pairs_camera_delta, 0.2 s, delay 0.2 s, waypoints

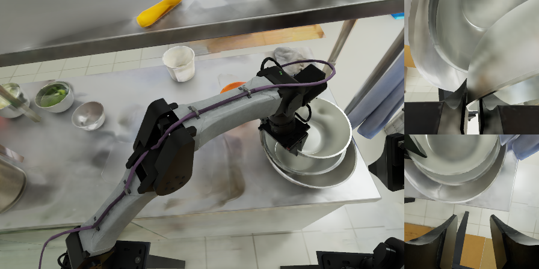R 369 60 444, -6 -22 97, 97 -24 1, 43. L 249 41 594, 36 45 82, 76 -65 2, 9. Camera 708, -12 -52 -85

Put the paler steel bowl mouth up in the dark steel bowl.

R: position x=+0 y=+0 z=+0 rotation rx=-0.5 ry=+0.2 rz=+0.2 grip=+1 | L: position x=+6 y=+26 z=+35 rotation rx=-9.4 ry=-9.1 rz=-8.1 grip=-9
